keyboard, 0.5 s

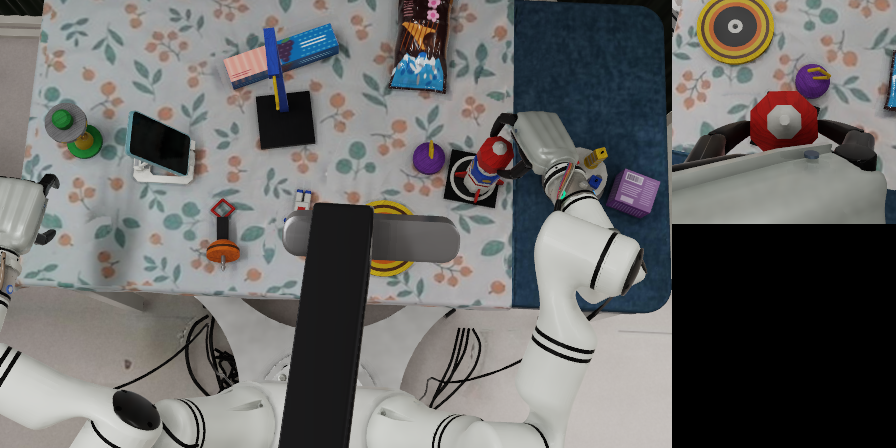R 263 1279 371, -50 86 -6, -12 0 99, 51, tips -3 67 131, -2 138 138, -12 91 82, -30 90 78, -49 95 76. L -448 1265 277, 30 93 22, 11 -26 96, 65, tips 16 55 135, 17 138 143, 22 87 83, 39 88 76, 57 95 71. Camera 1449, 0 98 20, 100 0 0

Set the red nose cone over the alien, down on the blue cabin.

R> f13 s1 x49 L> z3
